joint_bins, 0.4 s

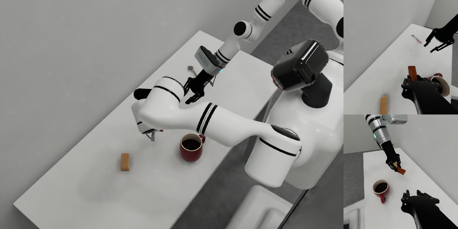R joints 73 70 -4 85 -1 3 -92, 413 -65 154, 33 54 -78, 89 -45 7, 33. L joints -87 -79 31 -71 130 21 -67, 422 92 133, 24 -45 -86, -85 -52 4, 28. Camera -56 662 1199, 36 -48 -80, -80 -59 0

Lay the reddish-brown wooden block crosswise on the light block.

100 131 141 157 132 62 138 133 174 144 48 94 115 35 152 0
